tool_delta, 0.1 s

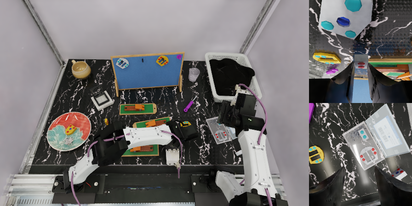R 341 719 371, 16 77 62, 97 0 -25, 49. L 107 854 352, 7 96 28, -100 7 -1, 20. Camera 889, 2 84 54, 100 -2 0

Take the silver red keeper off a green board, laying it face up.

R498498500501499500499 L507518521490501502488
